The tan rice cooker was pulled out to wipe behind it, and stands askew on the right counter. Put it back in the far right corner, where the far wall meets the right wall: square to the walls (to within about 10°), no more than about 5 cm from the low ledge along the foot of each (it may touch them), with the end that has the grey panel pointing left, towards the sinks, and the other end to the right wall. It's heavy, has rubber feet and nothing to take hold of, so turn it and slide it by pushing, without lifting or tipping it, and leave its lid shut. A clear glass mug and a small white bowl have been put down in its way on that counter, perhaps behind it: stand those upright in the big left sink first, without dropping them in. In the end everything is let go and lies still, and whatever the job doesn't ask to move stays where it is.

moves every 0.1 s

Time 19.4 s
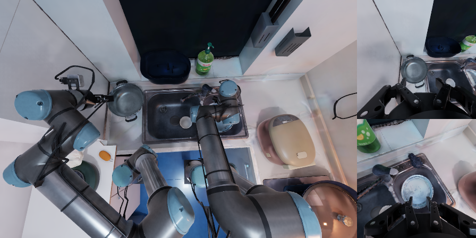C575 R574705332525596512587483454044 L409644318501588548600500499088

R540472505500506501500
R523484502500503501500
R511492500
R505496500
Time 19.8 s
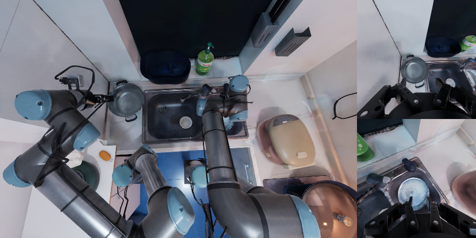C575 R584699333525596510585484450044 L409644318501588548600500499088

R502498500
hold
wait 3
R503499501
R511496507499501500500
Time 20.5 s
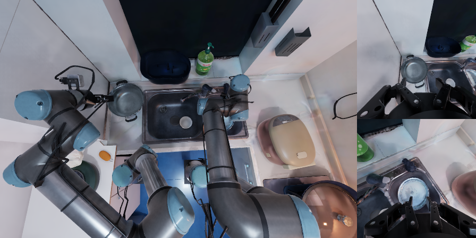C575 R584698334525596510585484450044 L409644318501588548600500499088

R525492517499503500500
R542488528498504501500
R563485537498506502500
R585485544497507502500
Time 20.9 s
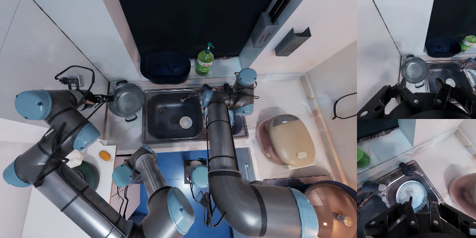C575 R593696339524597508584484448044 L409644318501588548600500499088

R608487546497508503500
R631491544497509504500
R608495532497507503500
R623501525498508503500
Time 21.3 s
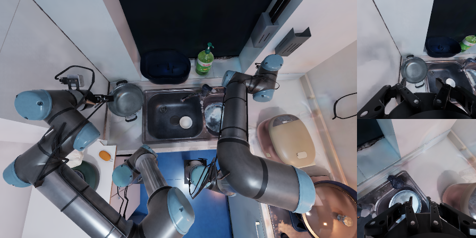C575 R620693350522597504580484442044 L409644318501588548600500499088

R638508514498508504500
R612509508498506503500
R630515497498507503500
R643522484499508504500
